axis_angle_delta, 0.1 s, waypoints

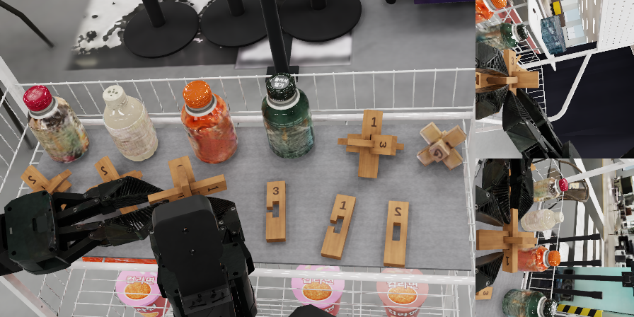R 498 19 142, 83 39 -39, 39 -92 -8, 34. L 509 62 143, 37 -93 -6, -92 -35 -18, 8. Camera 151 -202 733, 56 24 -79, 14 -97 -19

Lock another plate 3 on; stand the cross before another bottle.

right position: 0.1 -0.1 0.1; rotation: -0.98 0.19 -0.03 0.4; gripper: 4.2
left position: 0.1 0.1 0.0; gripper: 0.0
